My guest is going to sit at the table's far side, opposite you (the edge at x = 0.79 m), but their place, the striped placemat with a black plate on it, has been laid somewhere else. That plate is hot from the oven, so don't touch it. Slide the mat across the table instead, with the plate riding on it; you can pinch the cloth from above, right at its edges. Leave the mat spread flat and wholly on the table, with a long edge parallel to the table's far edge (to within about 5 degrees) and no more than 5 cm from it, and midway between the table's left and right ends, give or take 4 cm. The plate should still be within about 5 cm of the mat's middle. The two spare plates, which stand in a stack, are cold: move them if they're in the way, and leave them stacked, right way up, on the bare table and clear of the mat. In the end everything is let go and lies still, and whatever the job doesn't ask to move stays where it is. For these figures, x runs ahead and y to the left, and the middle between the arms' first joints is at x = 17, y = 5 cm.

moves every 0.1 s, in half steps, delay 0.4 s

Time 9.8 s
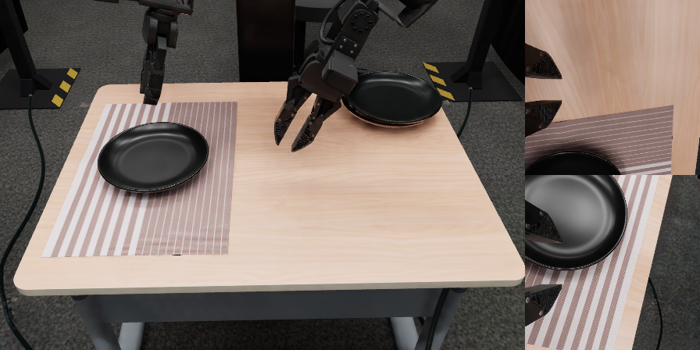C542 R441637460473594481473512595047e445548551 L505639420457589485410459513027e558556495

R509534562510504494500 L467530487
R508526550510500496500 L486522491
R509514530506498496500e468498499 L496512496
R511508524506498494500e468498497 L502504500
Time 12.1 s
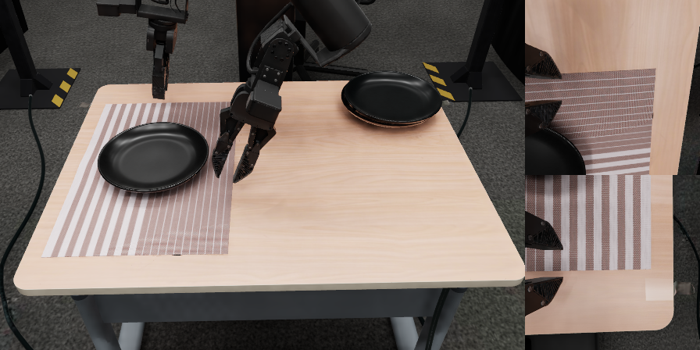C542 R441651486483598500500500600033e438544555 L481649411462590478407463507027e552548477

R502504500500500500467e463502484 L506512496500500498473
R502502500500500500478e463502486 L504506496498500498482
R498502498500496500493 L504502494498500498492
R500502500500498500493 L504502496500500498492
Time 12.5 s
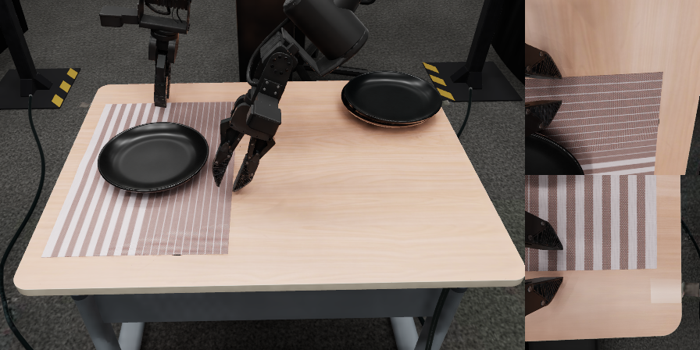C542 R441656486482598500499500600028e434546552 L481654411462590479407463507023e551545473

R500500502500500500493 L506502498500500498492
L506502498
L504502498
L504502498
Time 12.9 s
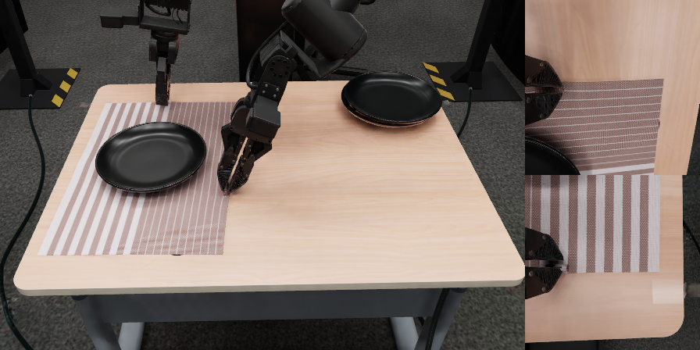C542 R441656486483598500499500600009e430546550 L481655411463590479407463507009e550544471

L504502498
hold
hold
hold
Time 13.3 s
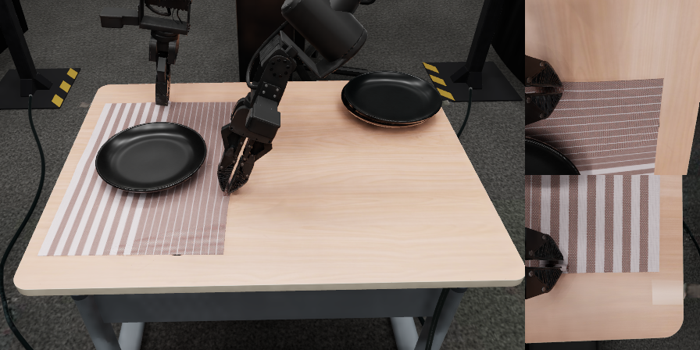C542 R441656486483598500499500600009e430546550 L481655411463590479407464507009e551544470

R496492500500496500493 L510494502500496500492
R496484498500494500493 L516486505500494500492
R492488494500488500493 L527490511500488500492
R488496493500482502493e453496482 L533496517500482500492
R481500487500476502493e443494477 L543500526500476502492
R477500479500470500493 L551500530498470502492
R475500471500466500493 L558500537500464500492
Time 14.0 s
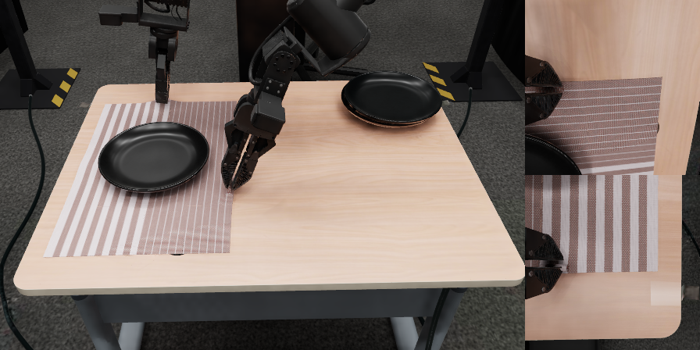C542 R441655485483599499496500600009e428546550 L483654412464591478407464504009e556546473

R468500467500464502493 L556498543500462500492e555520570
R468500459500462502493 L550498544500462502492e545516568
R466500456500462502493 L546500548500464500492
R466500450500462502493 L540500548500462500492
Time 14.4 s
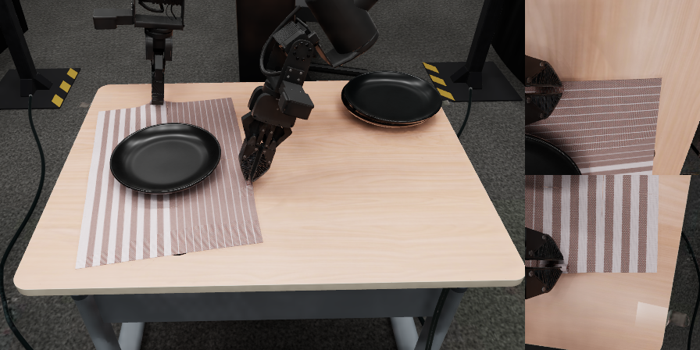C542 R438654483484599496478500597009e418544546 L492654418469591471407464488009e567551483

R467500445500462502493 L534500548500460502492
R469500437498462502493 L530502549502460502492
R473500435498462502493 L526502549502462500492
R475498431500462502493 L518500545500462500492
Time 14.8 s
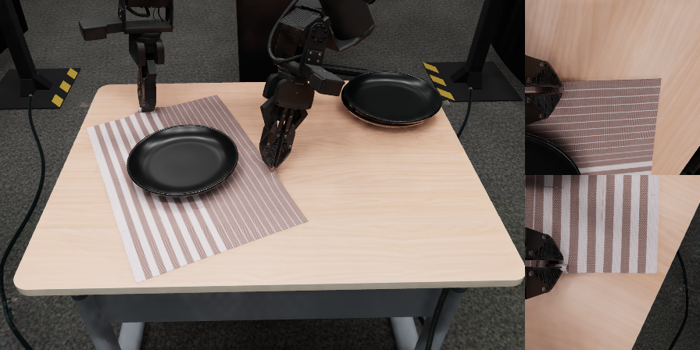C542 R433654475486599492452500588009e408542539 L502654426478590464414464463009e574555498

R475498425500462504493 L514500545500462502492
R480498419498462504493e489502436 L510500542500460502492
R486498415498462502493 L508500540502460502492
R490498412498462502493 L504500538502462502492
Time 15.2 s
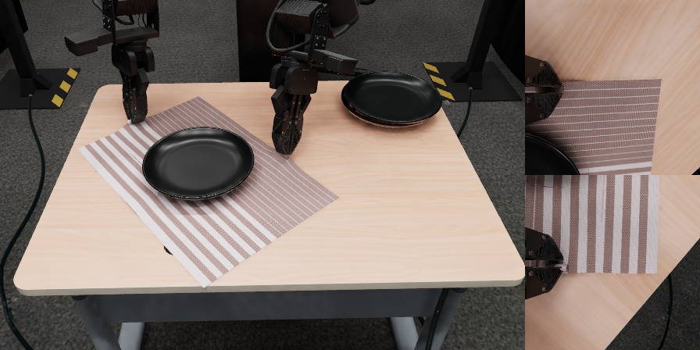C542 R429655463489599488430501571009e400540528 L509654436489590459427464441009e573557511

R496496408498462502493 L502502534500462500492
R502496404498462502493 L497502530500460500492
R505496400498462502493 L495502528502460502492e448500502
R517496395498462502493 L497500520502462502492e451500490
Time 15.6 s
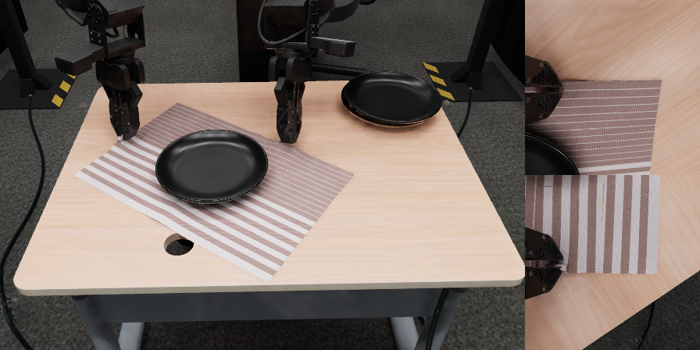C542 R427655449493599486413501550009e398540515 L511653444500590457447464424009e566558521

R523494393498462502493 L494498510500464500492
R531494388496464504493 L496498502498464500492
R539494390498468504493 L500498494498468500492
R548492404498478502493 L521496467498482498492
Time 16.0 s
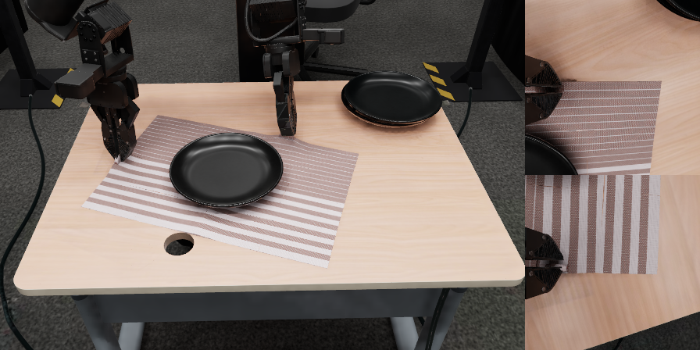C542 R429655431497599484403501524009e401541499 L511654450512591460470464411009e555558524

R548488412496488502493 L534492446496492498492
R545492432498494500493 L542498454
R538494446 L536500460
R522498461 L525504469
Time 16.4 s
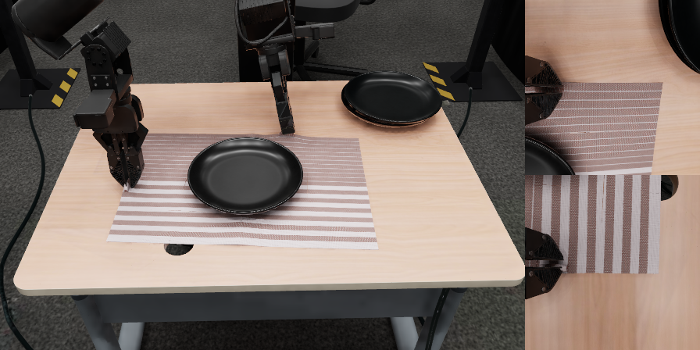C542 R437656413501599484400501500009e411540480 L512654451521591464493465407009e549558515

R515500471 L517506479
R505500482 L508504490
R501498488 L504502496e503498486
R498496492
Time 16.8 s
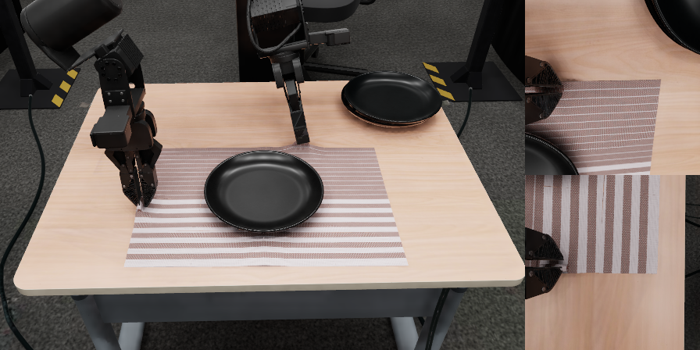C542 R445655401502599483400501496009e421539470 L519654442522590464496464407009e552558509

R498496494
R498496494
R498496494
R498496494
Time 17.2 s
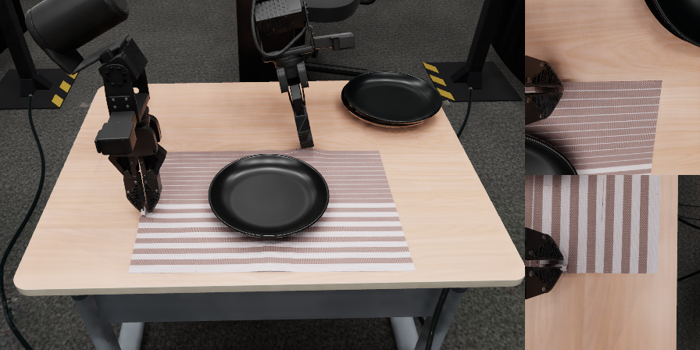C542 R447656399502599483400501496009e425538467 L520654440522591464496464407009e554558508

R498498496
hold
hold
hold
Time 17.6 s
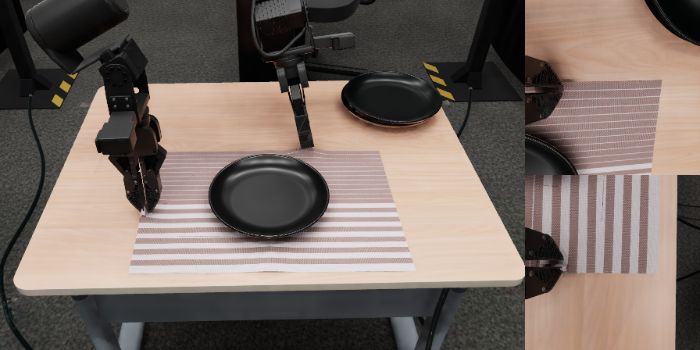C542 R447656399501599483400501496009e425538467 L520654440522591464496464407009e554558507

R498502498500500502523 L502504502500500500522
R498504498500500502523 L502506502500500500522
R500488500500500500521 L502490502500500500521
R510474506500500498509 L494474502500500500509
R508448508500500496513 L490446502500502500513
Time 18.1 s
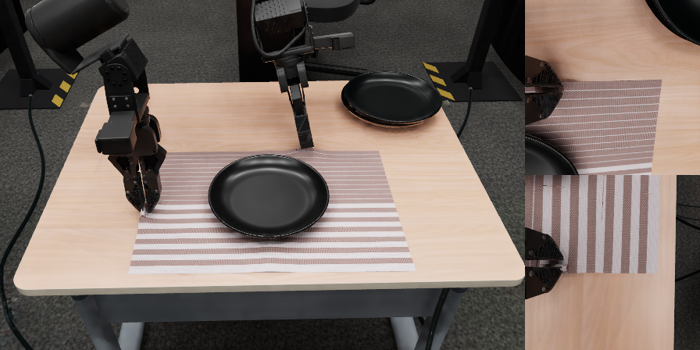C542 R447655398501599483400501496009e425538467 L520654440522591464496464407009e554558507

R507430514502500496511 L488422503500502502511
R505414522500500496521 L488408511498502502521
R508408534500500496516 L487404525498504502516
R506430540502500496511 L485424529498504502511e521502523
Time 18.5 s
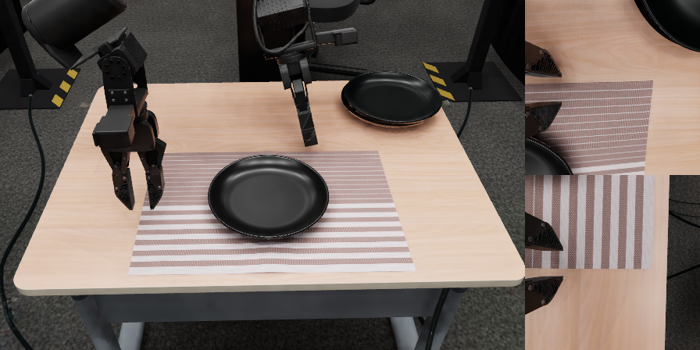C542 R445651398499598482400498496033e422538468 L522651441524590465496464407032e556558506

R506450536 L489444525e508504546
R507478526 L495478528
R507496512e503508512 L494496510
R506502508 L496500500
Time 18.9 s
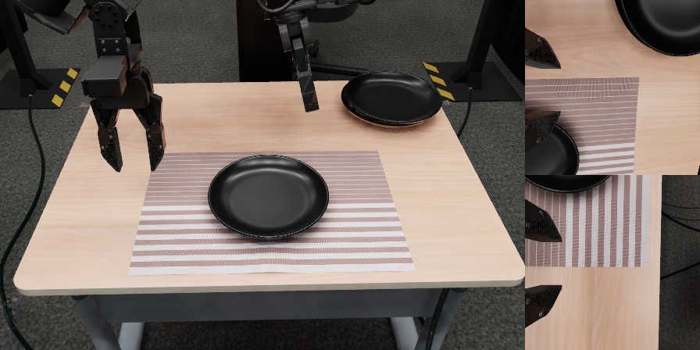C542 R445634402499598482400499497053e411537474 L521633444524590464496464407053e563558504

R510502506 L494500500
R510504508 L494498500
R510504506 L494498500
R508502506 L494500500
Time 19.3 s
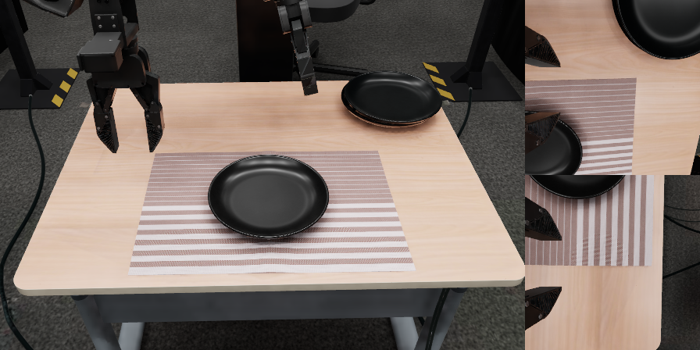C542 R445629405500598482400499496055e408538478 L521628448523590464496464407055e564558509

R504502504 L496500502
hold
hold
hold
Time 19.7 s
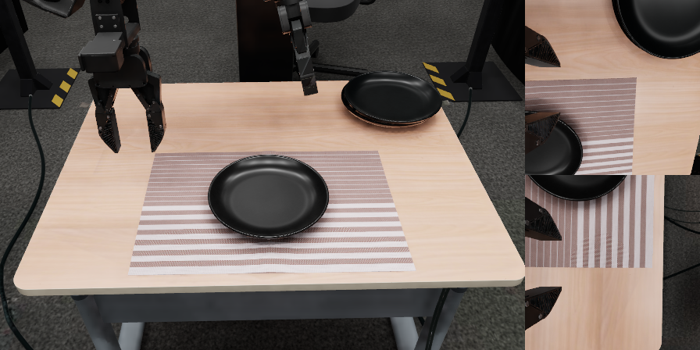C542 R446629405500598482400500496055e408538478 L521628448523590464496464407055e564558509

hold
hold
hold
hold
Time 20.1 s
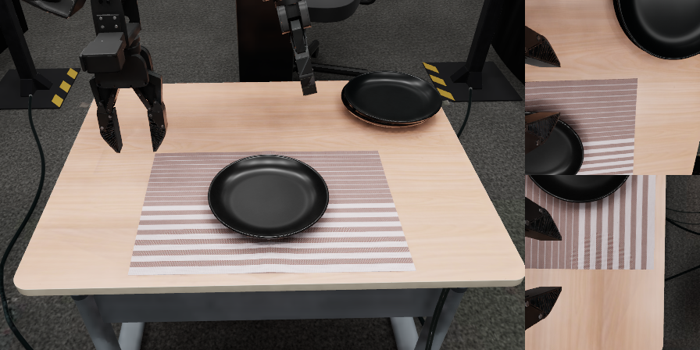C542 R446629406501599483400500496055e408538478 L521628448523590464496464407055e564558509

hold
hold
hold
hold
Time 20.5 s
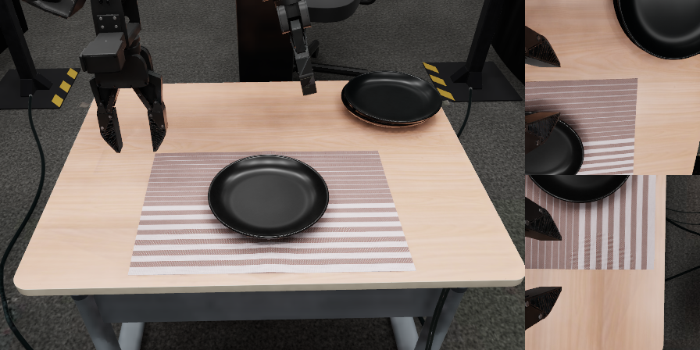C542 R446629406501599483400500496055e408538478 L521628448523590464496464407055e564558509

hold
hold
hold
hold
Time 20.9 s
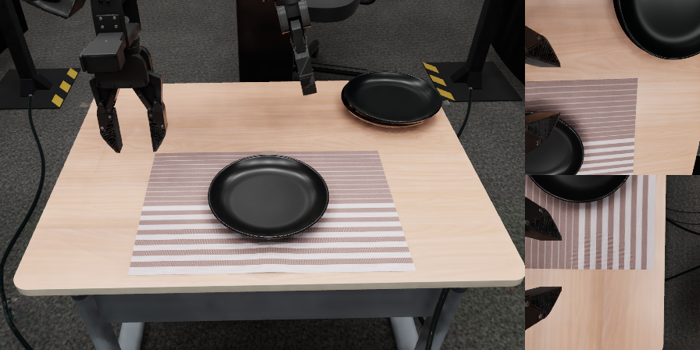C542 R446629406501599483400500496055e408538478 L520628448523590464496464407055e564558509

done
